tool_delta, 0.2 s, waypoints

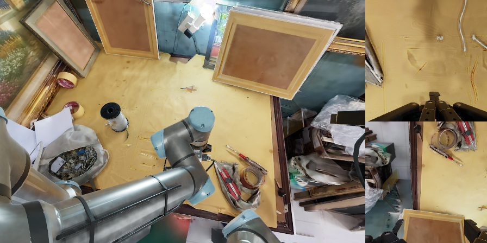R 392 346 182, 5 88 48, -99 -1 13, 88. L 55 729 229, 0 100 -1, -99 0 16, 0. Camera 776, 0 89 46, 100 0 0

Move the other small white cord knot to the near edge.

L433500508500500500520
